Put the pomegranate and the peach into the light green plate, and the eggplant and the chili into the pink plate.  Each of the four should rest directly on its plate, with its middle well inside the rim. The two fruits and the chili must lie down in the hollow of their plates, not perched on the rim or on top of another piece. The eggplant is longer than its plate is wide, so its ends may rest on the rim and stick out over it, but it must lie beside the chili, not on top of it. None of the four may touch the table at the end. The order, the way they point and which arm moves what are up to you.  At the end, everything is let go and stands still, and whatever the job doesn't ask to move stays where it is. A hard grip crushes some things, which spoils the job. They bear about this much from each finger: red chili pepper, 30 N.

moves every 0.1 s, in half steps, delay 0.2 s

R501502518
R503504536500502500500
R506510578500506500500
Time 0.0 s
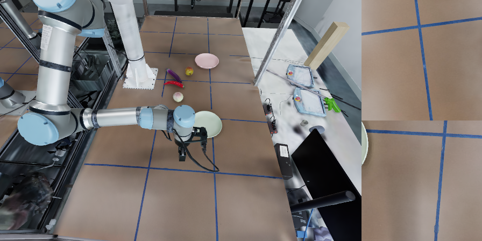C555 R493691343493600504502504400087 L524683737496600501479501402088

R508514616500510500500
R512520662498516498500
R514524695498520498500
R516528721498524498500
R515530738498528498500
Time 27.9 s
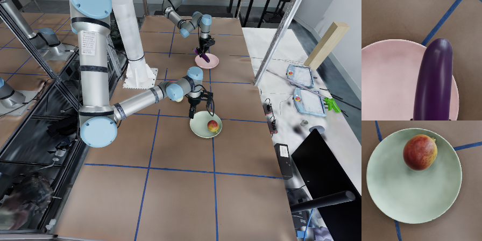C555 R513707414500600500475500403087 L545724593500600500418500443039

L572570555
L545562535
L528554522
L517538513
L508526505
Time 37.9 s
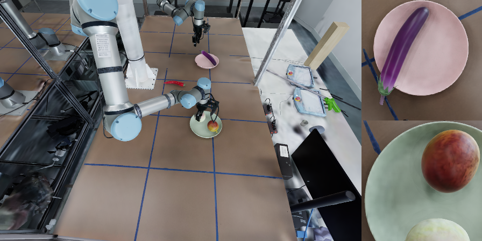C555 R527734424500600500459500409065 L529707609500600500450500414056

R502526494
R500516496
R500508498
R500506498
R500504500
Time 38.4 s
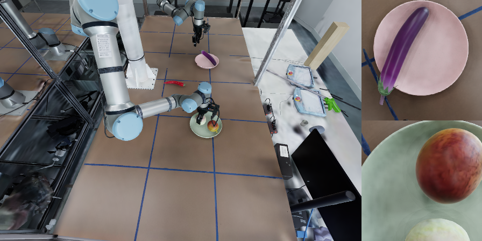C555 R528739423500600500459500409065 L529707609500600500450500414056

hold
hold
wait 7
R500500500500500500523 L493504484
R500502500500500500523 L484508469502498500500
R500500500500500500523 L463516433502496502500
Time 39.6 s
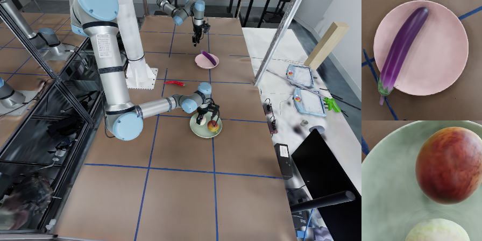C555 R528740423500600500459500409064 L529707609500600500450500414056

R500498498500500500523 L443526400502496504500
R500482500500500500522 L420536361505494508500
R500468500500500500507 L401544331505492510500
R495432492 L390550310507488512500
R493404482 L381552296507486514500
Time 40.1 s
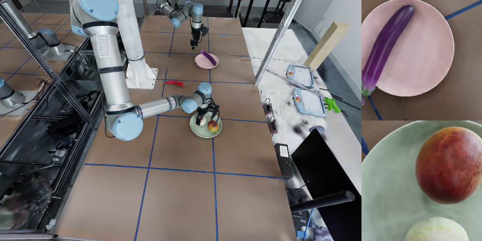C555 R528740423500600500459500409087 L523709598499600501451500413056

R476376452500494500500 L376554290507486516500
R462358421500490500500 L374554287507486516500
R443362384500484500500 L372556285507486516500
R427370357500480500500 L372556285507486516500
R418384338500478500500 L377560292507488514500
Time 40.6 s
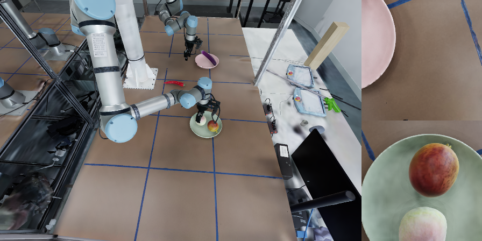C555 R526726418499600500460500408087 L507717568492600504457500410056

R411396326500478500500 L381564298505488512500
R413408330500480500500 L397570327505492508500
R416418340502482500500 L411576352502494506500
R428432361502488500500 L434572393
R437442380502492500500 L452566423
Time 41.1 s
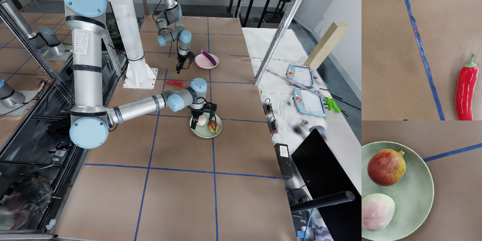C555 R515709394499600500471500404087 L490726538485599506463500407056

R451454407 L469548454
R463464429 L480530473
R475476454 L489518485
R484484473 L491508493
R491490485 L494504494
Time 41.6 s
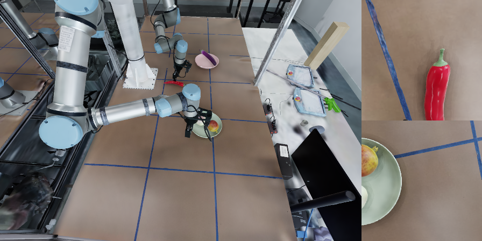C555 R506701377499600500475500403087 L483735527484598506464500407056

R495494492 L496502496
R498496496 L496502496
L496502496
L496502496
L496502498
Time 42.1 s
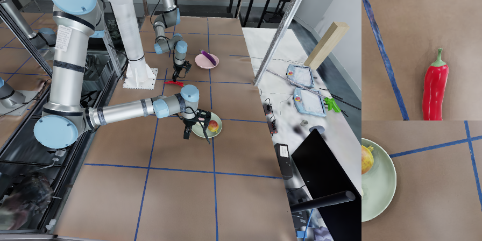C555 R505699374499600500475500403087 L483736527484598506464500407056

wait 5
L502504500
L504510498
L506518498
L506522498
L506524496
L506524496
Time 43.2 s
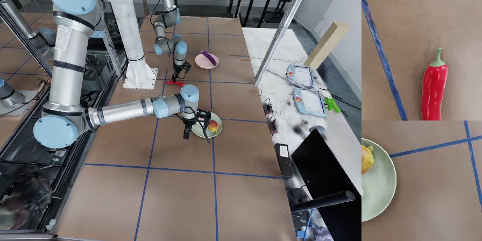C555 R504699374500600501475500403087 L482737526484598506464500407056

L506524496
L506526496
L506526498
L504526498
L504526498
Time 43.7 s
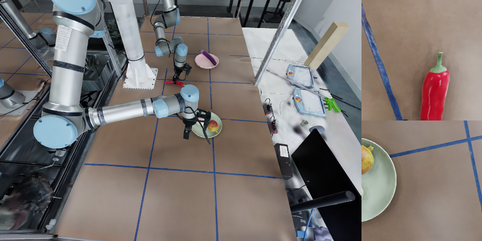C555 R504699374500600501475500403087 L483741526484598506464500407056

L504524498
L504518498500500500473
L502510498500500500473
L502504498500500500473
hold
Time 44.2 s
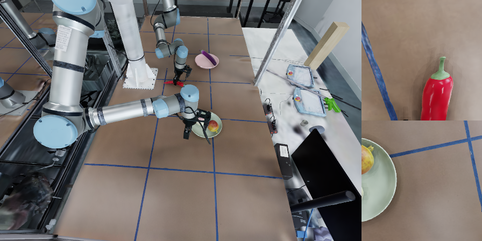C555 R504699374500600501475500403087 L484744526484598506464500407056

L502498500500500500488
L500498500
hold
hold
L502480500
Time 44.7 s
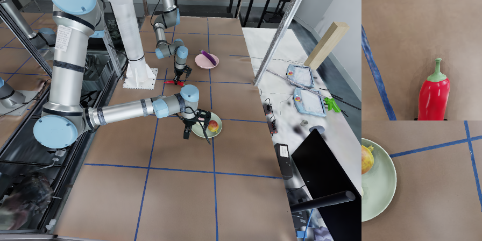C555 R504699374499600501475500403087 L484744526483598506464500407030

L504464498
L517428507500504500500
L531398518500508500500
L570390553500522500500
L603392587500534500500
L633418625500552500500
L653446651500564500500
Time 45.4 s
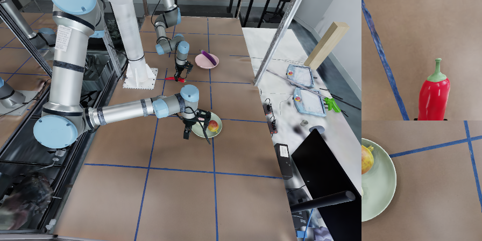C555 R504699374499600501475500403087 L487734527484598507460500408030

L665468666500576500500
L671482674500582500500
L675490678500586500500
L676494680500588500500
L678496682500584500500
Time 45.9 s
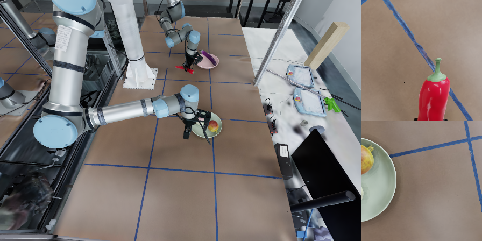C555 R504699374499600501475500403087 L509726548487598512432500426030

L676496682500582500500
L667502672500570500500
L658508665500558500500
L637518642500540500500
L617528624500524500500
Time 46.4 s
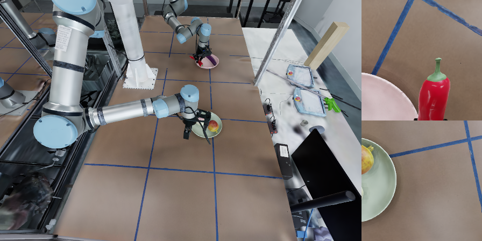C555 R504699374499600501475500403087 L535725574493598516408500462030

L587534592500512500500
L563538568
L539530545
L524520528
L513512519
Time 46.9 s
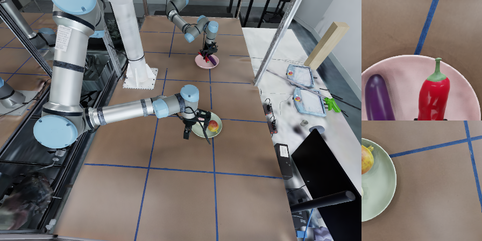C555 R504699374499600501475500403087 L551729590495599516403500474030

L509506511
L505504510
L505502508
L505502508
L503500508
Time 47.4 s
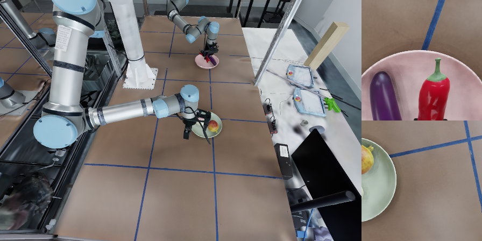C555 R504699374499600501475500403087 L553731592495599516403500475030

L502500506
L502500506
L502500506
L502500506
L502500506
L502500506
L502500506
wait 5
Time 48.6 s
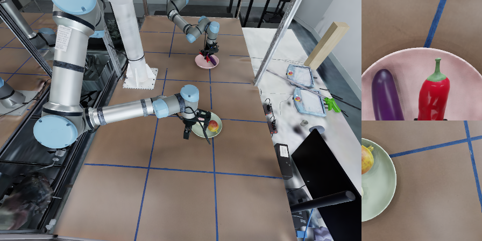C555 R504699374499600501475500403087 L554731593495599517403500474030

hold
L498518496
L498534496
L498548496
L496558494
L496554494
L497548492
L497534492
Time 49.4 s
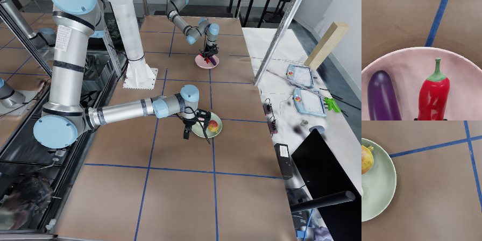C555 R504699374499600501475500403087 L554736594495598517403500474030

L497522492
L497514492
L498508494
L498504494
L498500496
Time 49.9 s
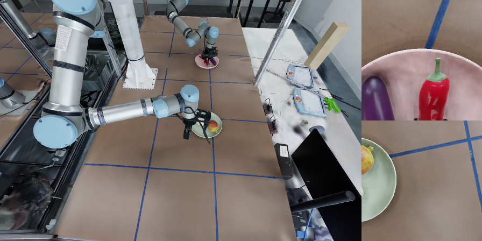C555 R504699374499600501475500403087 L554741594495598517403500474030

L498498496
L498498496
L498498496
L498498496
L498498496
L500498496
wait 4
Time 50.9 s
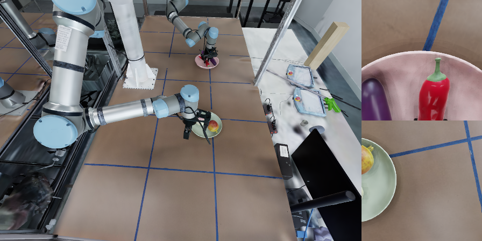C555 R504699374499600501475500403087 L553741593495599517403500474030

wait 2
L500502502502500500513
L500502502502500500513
L500500502502500500513
L498498502500500500513
L500484500
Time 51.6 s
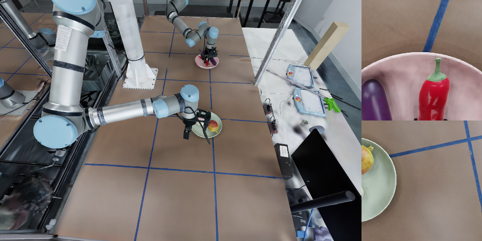C555 R504699374499600501475500403087 L554741593496598517403500474036

L500468498
L494434500
L490402507498500500500
L466372525490500497500
L441352542480500495500
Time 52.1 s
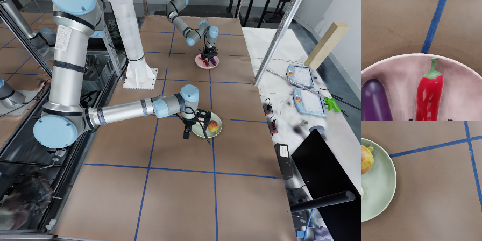C555 R504699374499600501475500403087 L553737592495598517403500475043

L418356560473500492500
L401366571471500492500
L401388573475500494500
L405408569482500495500
L424430558488500497500
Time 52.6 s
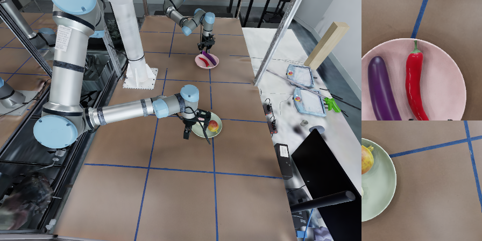C555 R504699374499600501475500403087 L544718598498600507403500475043

L441448546492500499500
L462468533
L478480522
L489490513
L495494508
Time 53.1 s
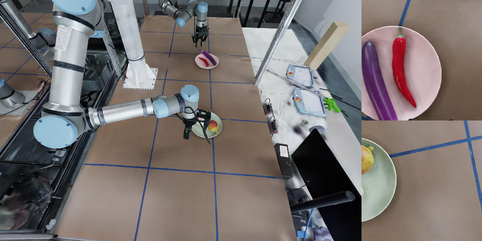C555 R504699374499600501475500403087 L533708605500600500403500475043

L498496506
L500498506
L500498504
L500498504
L500500504
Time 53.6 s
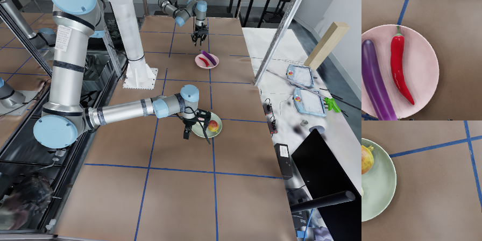C555 R504699374499600501475500403087 L532707606499600500403499475043

L500500504
L500500504
L500500504
L500500504
L500500504
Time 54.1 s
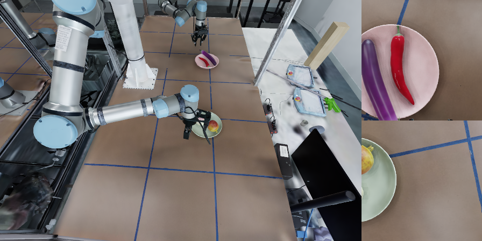C555 R504699374499600501475500403087 L532707606499600500403499475043

hold
hold
hold
hold
hold
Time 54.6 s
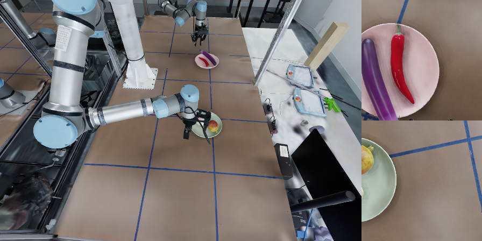C555 R504699374499600501475500403087 L532707607499600500403499475043

hold
hold
hold
hold
hold
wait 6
done
